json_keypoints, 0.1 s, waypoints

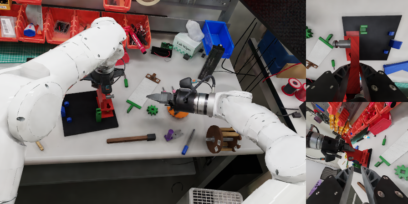R 529 -134 151, 28 90 -34, 44 -44 -78, 18. L 593 46 116, 24 7 -97, -30 95 0, 12. Camera -15 -8 858, 60 -15 -79, 0 -98 18
{"right": {"points": [494.8, -241.4, 191.7, 520.0, -125.5, 165.5, 537.0, -142.2, 135.7]}, "left": {"points": [563.3, 37.6, 232.4, 587.9, 61.7, 116.3, 597.5, 31.1, 116.4]}}

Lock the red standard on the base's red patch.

{"right": {"points": [495.6, -242.2, 191.7, 520.4, -126.0, 165.9, 537.7, -143.0, 135.3]}, "left": {"points": [560.6, 38.4, 226.1, 587.6, 57.9, 110.3, 593.7, 38.8, 110.3]}}
